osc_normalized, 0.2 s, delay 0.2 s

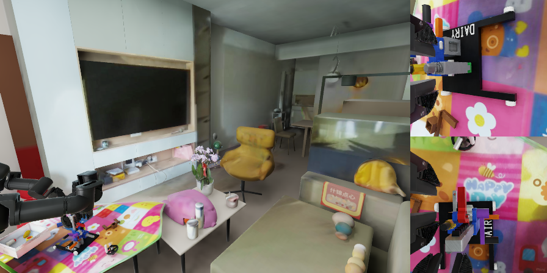R 421 -71 205, -4 0 -100, -9 100 0, 25. L 408 44 128, 8 -49 -87, 99 13 2, 33. Camera -243 -1218 1021, 89 39 -24, 41 -91 0

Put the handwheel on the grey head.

[0.010, -0.163, -0.067, 0.056, -0.136, 0.105, 0.39, 0.000, 0.000, 0.000, 0.000, 0.000, 0.000, 0.18]
